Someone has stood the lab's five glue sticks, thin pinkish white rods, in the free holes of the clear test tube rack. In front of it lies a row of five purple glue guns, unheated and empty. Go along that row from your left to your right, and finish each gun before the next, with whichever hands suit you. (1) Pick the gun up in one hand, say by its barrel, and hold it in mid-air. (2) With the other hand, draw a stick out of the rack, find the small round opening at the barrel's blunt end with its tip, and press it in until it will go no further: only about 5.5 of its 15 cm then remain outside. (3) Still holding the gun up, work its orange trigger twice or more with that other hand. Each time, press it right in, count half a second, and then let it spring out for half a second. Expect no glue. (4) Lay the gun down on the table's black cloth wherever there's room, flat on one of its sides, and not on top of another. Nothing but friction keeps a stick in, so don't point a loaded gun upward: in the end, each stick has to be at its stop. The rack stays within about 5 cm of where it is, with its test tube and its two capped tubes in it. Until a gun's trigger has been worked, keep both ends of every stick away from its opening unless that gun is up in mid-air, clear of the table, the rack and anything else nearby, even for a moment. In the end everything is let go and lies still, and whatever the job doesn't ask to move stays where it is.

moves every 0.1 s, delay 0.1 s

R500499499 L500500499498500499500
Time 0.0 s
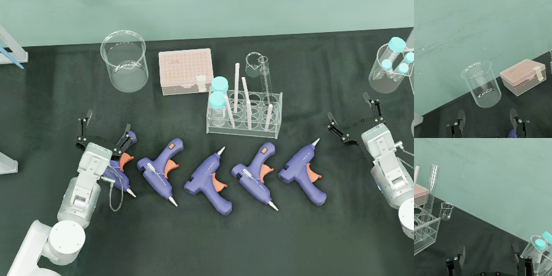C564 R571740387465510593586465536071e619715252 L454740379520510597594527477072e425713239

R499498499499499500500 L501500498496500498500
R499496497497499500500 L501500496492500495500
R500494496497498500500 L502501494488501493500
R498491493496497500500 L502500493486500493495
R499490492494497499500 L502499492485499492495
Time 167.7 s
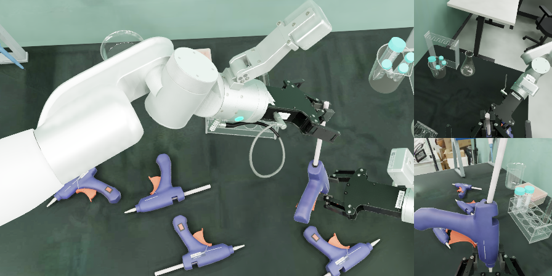C564 R550726338412534534536500593030e646663260 L545675347583552521537479409006e424644292

L487504494504498490494
L492504496501499494495
L494504496501500495495
L494503497502499495495
L493505496502499495495
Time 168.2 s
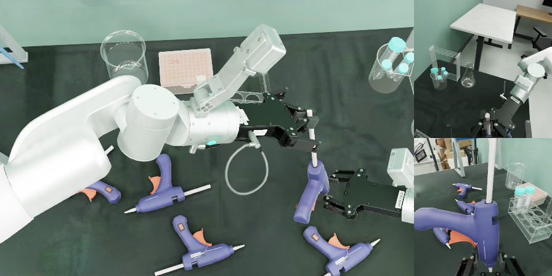C564 R550726338412534534536500593030e646663260 L541676345588539526536479409006e415651285

L493505496502499495495
L493505496501499495495
L494505496501500495495
L496504498
L499504499
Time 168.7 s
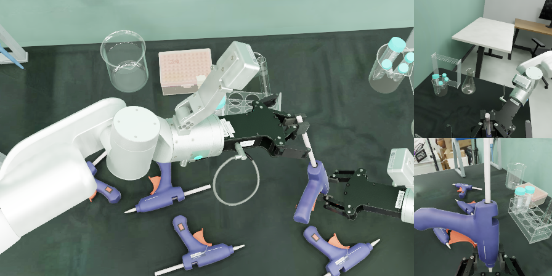C564 R550726338412534534536500593030e646663260 L538677344591531528535479409006e411655282

L500503499
L500502499
L500502499
L500502499
L500502499
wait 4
L501503500
L502506499
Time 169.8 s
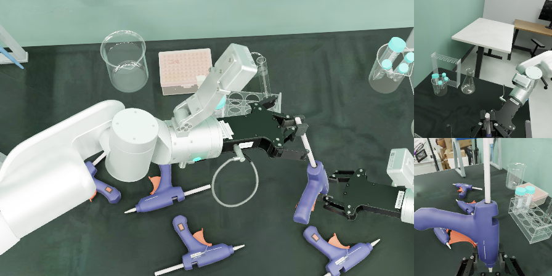C564 R550726338412534534536500593030e646663260 L538678344591531527535479409006e411656281

L504513499500499499495
L506518498
L509524497
L510526497
L510527497
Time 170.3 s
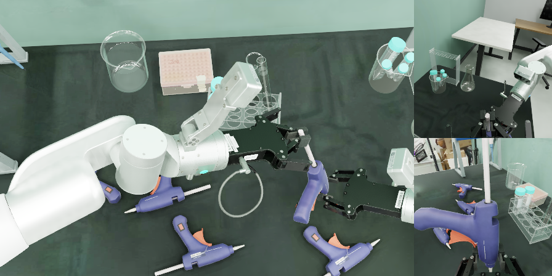C564 R550726338412534534536500593030e646663260 L541688342591530528535479409006e413659283

L510527498
L508521499
L506516499
L504510499e503510501
L503508499e503509500
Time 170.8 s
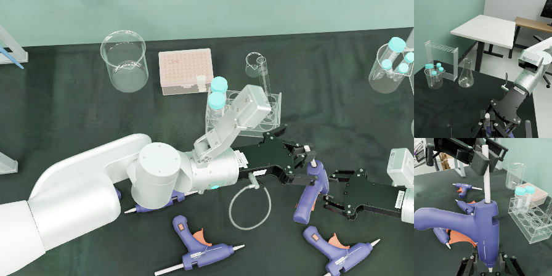C564 R550726338412534534536500593030e646663260 L545698341591530528535479409006e415664284

L502504500
hold
L501500500500501500514
hold
L499498500500500500518
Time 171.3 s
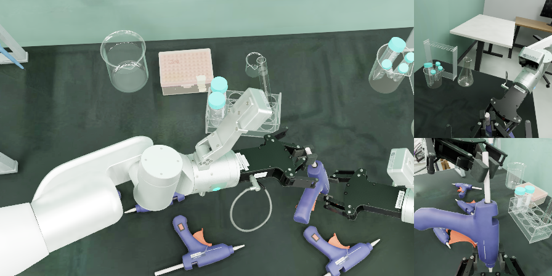C564 R550726338412534534536500593030e646663260 L545699341591530527534478409017e415665284

L497495502501499499510
R500500499502499500490 L489490500500500499523
R500499499504498500490 L483486497500500499519
R500498499508496500490 L482489495496502497519
R498496498512494501490 L485495492493504495510
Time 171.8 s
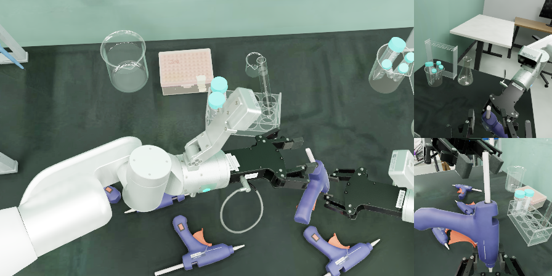C564 R550725338411531534534493594030e646663260 L540696338592529525532475409046e412665281

R498496498515494501490 L490506493489505493508
R498496498517494501490 L495512492486506492500
R498496497517494501490 L498517492485506493506
R498496497517494501490 L499516492486506493500
R498496498518495502490 L499516491486507493505
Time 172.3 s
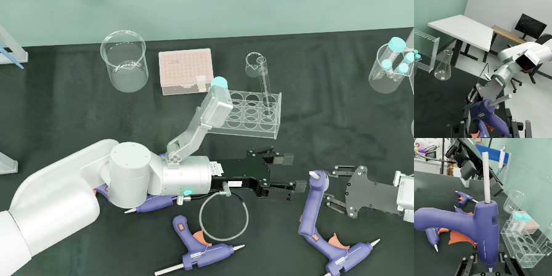C564 R549721338407518532524465590030e645665262 L538701333598520508517451415057e412668280

R498496498518496502490 L499517491485507494500
R498496498518496501490 L499517491485508495505
R498495498518496501490 L499516491485508495500
R498495498516497502490 L499516492485508495506e514517506
R498496498515497502490 L499517492485508496500e515517506
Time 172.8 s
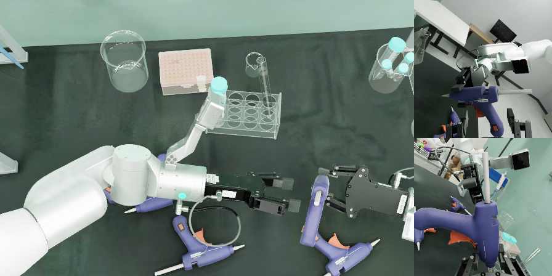C564 R548717337404505529520437575030e644668265 L537709326599510488498428430064e418674283

R498498498510498501490 L500516492486508496505
R499499499506499501490 L500515492486509496500
R500500499503499501490 L507512492489507498500
L513509494493504499500
Re501504496 L511503495496502498500
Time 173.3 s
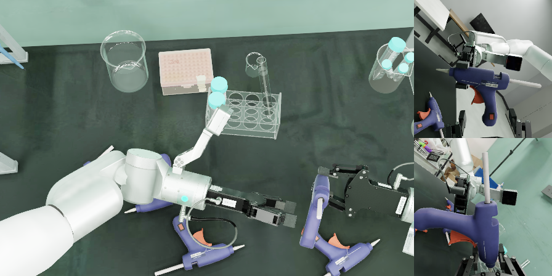C564 R548717337404500528520429568030e643670265 L540716321596501473486416448068e425680287

Re501504496 L509501498
L509499499
L509498499
L508497499
L508496499
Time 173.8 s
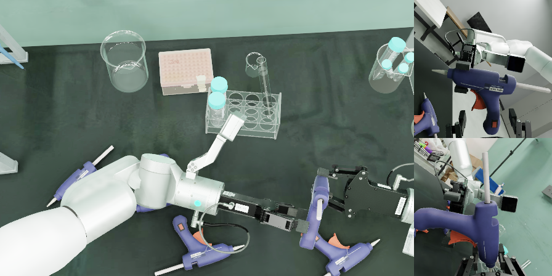C564 R547717337404500527520429568030e643671265 L544717320596500473486415450068e428682288

L507496499
L506497499
L507497500
L505497500
L502496501
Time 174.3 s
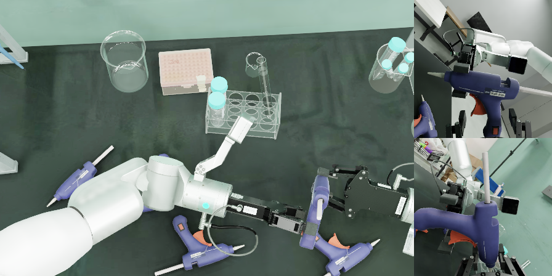C564 R547717337404500527520429568030e643671265 L547717319596500473485415450068e430683288

L500497502
L500497502
L500497502
L500497502
L500498502
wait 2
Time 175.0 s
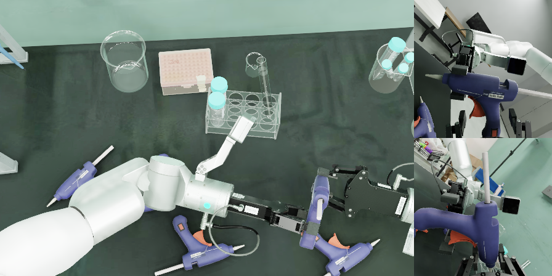C564 R547717337404500527520429568030e643671265 L547717319596499473485415449068e430683288

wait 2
L500497500500501500490
L500495499500501500490
L500497499500500500460
L500499498500500500460
L500499498500500500470
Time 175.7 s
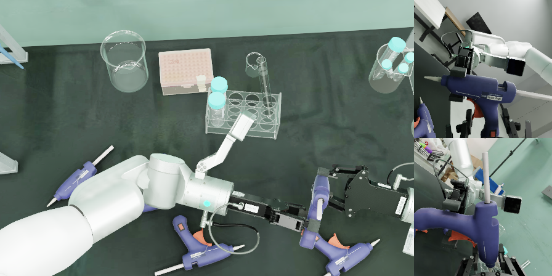C564 R547717337404500527520429568030e643671265 L547715319596499473485415449029e429682288

L500500499500500500489
L499500499500500500491
L499500499500500500491
L500500499500500500491
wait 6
L500500500500500500540
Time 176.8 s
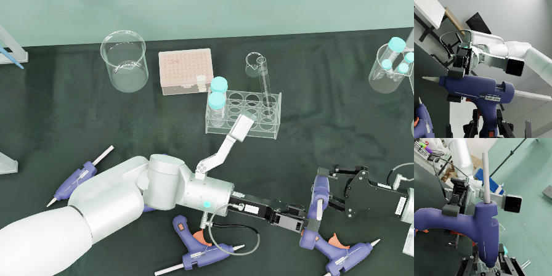C564 R547717337404500527519429568030e643671265 L547715319596499473485415449028e429682288

L500500500500500500540
L500500500499500500531
L500500500499500500511
hold
hold
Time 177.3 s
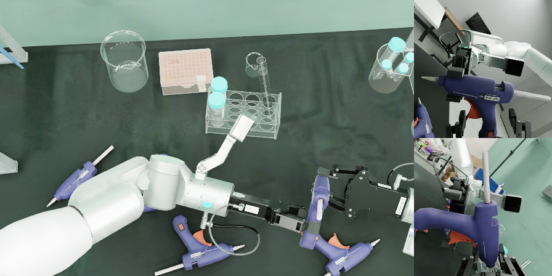C564 R548717337404500527520429568030e643671265 L547715319596499473485415450068e429682288

hold
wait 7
L500500500500500500460
L500500500500500500460
L500499500501500500462
L500499500501500500481
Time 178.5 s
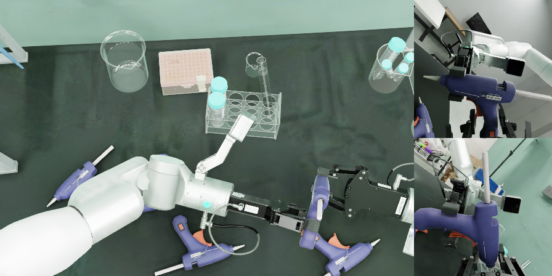C564 R547717337404500527520429568030e643671265 L547715319596499473485415450028e429682288

L500500500500500500491
L500500500500500500491
L500500500500500500491
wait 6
L500500500500500500540
L500500500500500500540
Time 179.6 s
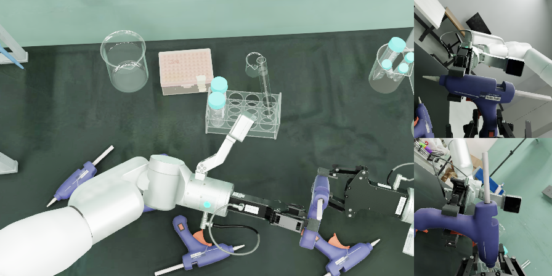C564 R548717337404500527519429568030e643671265 L547715319596499473485415450037e429682288

L500500500500500500533
L500500500500500500514
hold
hold
hold
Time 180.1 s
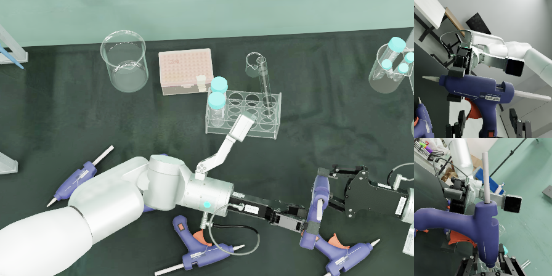C564 R548717337404500527519429568030e643671265 L547715319596499473485415450070e428682288

hold
L495500502
L490500503
L479501508502499502500
L470502511503497503500
R499501500499501498490 L466499514505494504500
R499503501499501496490 L466499514506493506500
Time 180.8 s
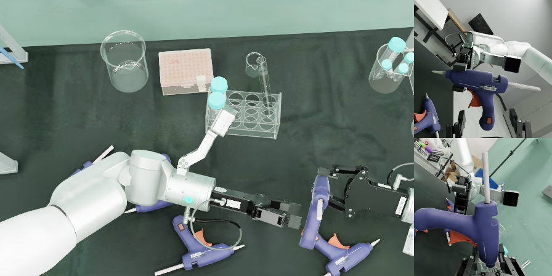C564 R547717337404501528519430568030e643670265 L536715322597503477489416446070e423679285

L475498510505495504500
R500504503497501494490 L476496511506493505500
R499509504495501490490 L471496514509490508500
R499504503498501493490 L477495511507493506500
R499506504497501491490 L477495510507493506494e482493482
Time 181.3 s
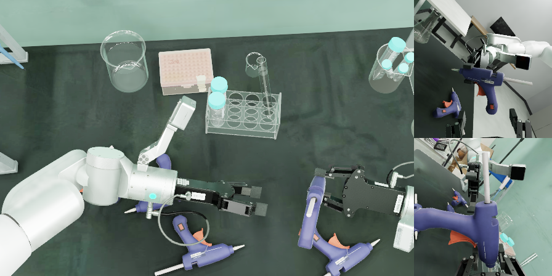C564 R547720338405512529512431571030e644668264 L523713328598515491506423436070e411673277

R499512505494501486490 L472497512509491509494e479491477
R498505504496501490490 L477497510506493506500
R498504503496501490490 L477496509506494506500
R499511504494501486490 L471496513509492510500
R498505504497501491490 L477495511507494507500
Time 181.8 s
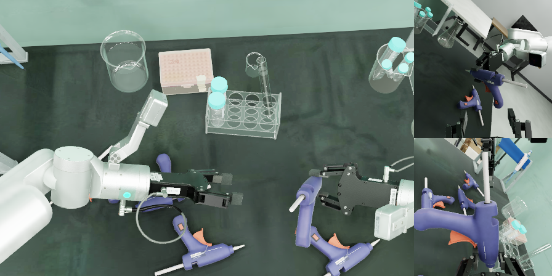C564 R547727340411537528499437578030e644666264 L510713334595530507526435429065e404668268

R497504504497501491490 L478495510507494507500
R498510504494501486490 L471497513508492510500
R496504504496500491490 L477495511506494507500
R496503504497500491490 L478495511506494507493
R499511505494501486490 L471497513508493511493
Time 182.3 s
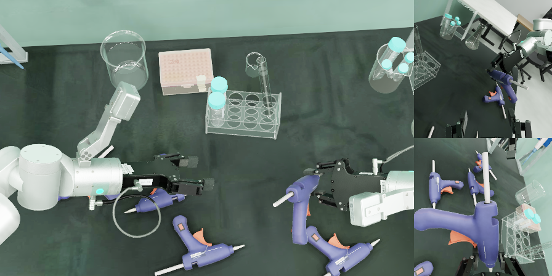C564 R546731342420554526489444582030e643664267 L499711339589540521542447426063e398663260

R496504503496500490490 L477496510507495508500
R495503504497501491490 L478495510507494508500
R498510504494502487490e492502515 L471496513508493511500
R496506502496500490490 L477495510506495508500
R496506503496500491490 L478495511505495508500
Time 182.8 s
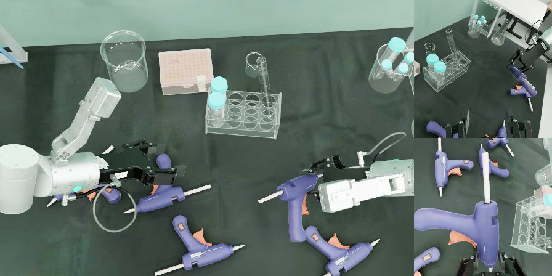C564 R545735344433571523480454586030e639663274 L486709345578551536557465426059e395659253

R499512504494501486490 L471496513507493512500
R497506504496500490490 L477495511506495508500
R497506504496500490490 L478495510505495508493
R501512504494502486490 L470496513507493512493
R497506503496501490490 L478495510505495509500
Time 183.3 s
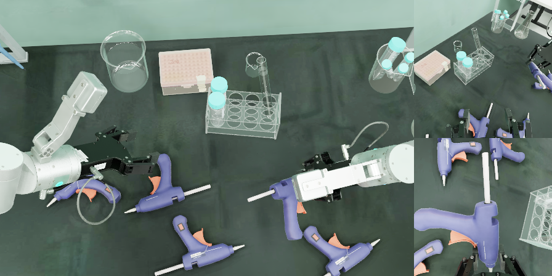C564 R545741346451586516473468591030e632662282 L473707351563560550570485430053e394657249

R497507504495500489490 L481495509504496508500
R500512505493501485490 L476496511505495510500
R496512506493501484490 L479496509505496508500
R497512506493501483490 L487497506503498506500
R497512506493501483490 L494499503501499503500
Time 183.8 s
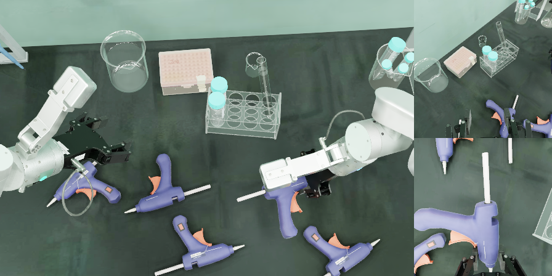C564 R545747348475597507469485594030e619660294 L463706355551564557575499434052e393656246

R497512506493501483490 L498499501
R498516505494501485490
R498521505495501487490
R500523502497501492490
R500520499498501496490
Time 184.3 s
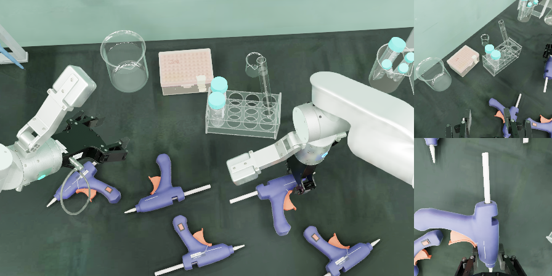C564 R544756351498600498468501595030e602660303 L463706355551564557575500434052e393656246

R501516498498501497490
R500513498
R500508497
R502507498e495496502
R501507499e494495502
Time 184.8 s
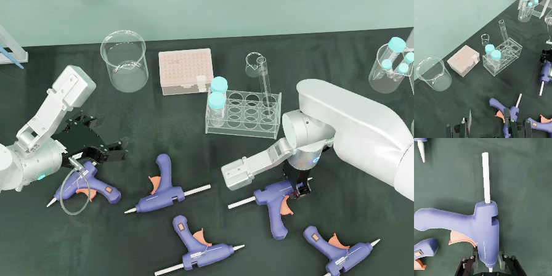C564 R543762350499600497469503595030e598663304 L463706355551564558575500434052e393656246

R503506501
R501506500
R501506499
R501505498
R501504498
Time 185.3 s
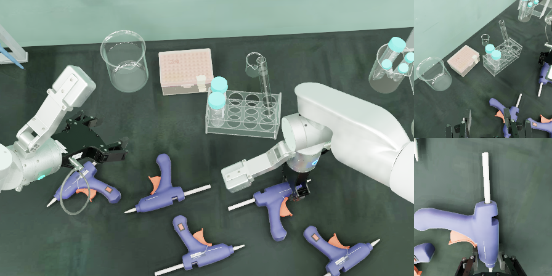C564 R544764351500600497469503595030e596663305 L463706355550564558575500434052e393656246

R501503498499501499517
R501501498499501499517
R501500498500500500515
R501501498
R502500498
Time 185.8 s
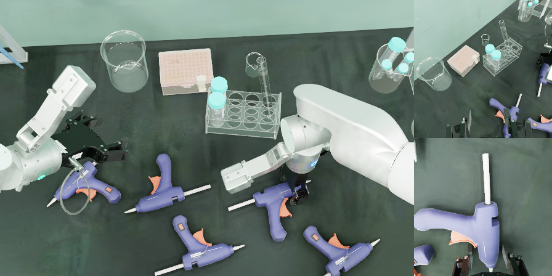C564 R544765350500600497469503595046e596663305 L463706355550564558575500434052e393656246

hold
hold
hold
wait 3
R500494501
R500488501
